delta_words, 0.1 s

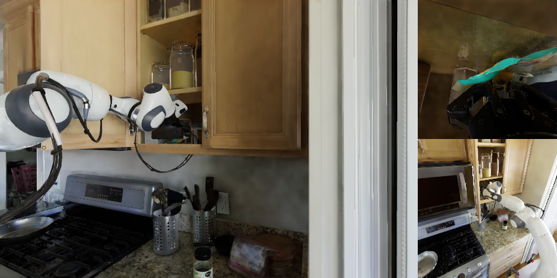R -144 9 1055, 17 55 82, -98 1 19, 31. Camera 546, 0 1 100, 100 0 0

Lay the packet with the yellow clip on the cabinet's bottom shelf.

R right 5 down 9 away 4 ccw 1 tipleft 1 close 31
